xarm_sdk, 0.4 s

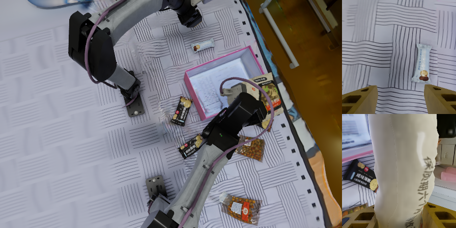R 403 5 188, 82 13 -56, 57 -1 82, 33. L 315 402 181, 55 12 -82, 15 -99 -5, 46. Camera 105 -24 804, 4 15 -99, 96 -28 0
right.set_servo_cartesian([403.4, 5.3, 188.4, 124.5, -5.0, 95.7])
right.set_gripper_position(301)
left.set_servo_cartesian([315.4, 402.3, 181.2, -176.8, -34.4, 6.6])
left.set_gripper_position(416)

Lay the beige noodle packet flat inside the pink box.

right.set_servo_cartesian([394.0, 112.5, 182.0, 133.5, -2.2, 103.1])
right.set_gripper_position(241)
left.set_servo_cartesian([315.5, 402.2, 181.1, -176.9, -34.4, 6.7])
left.set_gripper_position(424)
